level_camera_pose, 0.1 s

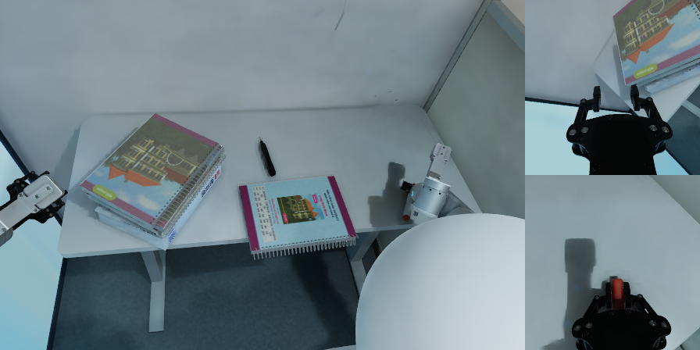R 537 899 666, 29 72 63, 91 0 -42, 18. L -358 637 430, 18 43 89, 64 64 -44, 42. Camera 920, 7 79 61, 100 -9 0
R634725416529572563591500458018 L410659358518543589564564456042

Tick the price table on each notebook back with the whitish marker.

R632713417526571565592502461000 L414659358520538590561568458042
